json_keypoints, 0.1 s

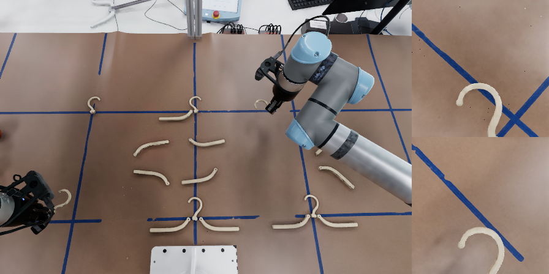R 558 -289 93, 0 0 -100, 72 -70 0, 17. L 232 429 85, 0 0 -100, -75 -66 0, 17. Camera 190 -22 798, 36 -3 -93, -3 -100 2
{"right": {"points": [558.3, -288.7, 212.6, 544.5, -276.0, 92.7, 571.2, -301.9, 92.6]}, "left": {"points": [232.0, 429.1, 204.6, 218.4, 417.3, 84.6, 246.2, 441.5, 84.7]}}

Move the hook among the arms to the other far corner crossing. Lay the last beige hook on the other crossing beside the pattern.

{"right": {"points": [566.0, -312.2, 203.4, 559.5, -304.4, 83.4, 571.5, -320.4, 83.4]}, "left": {"points": [224.9, 422.2, 193.8, 218.3, 415.3, 73.8, 232.1, 429.8, 73.8]}}
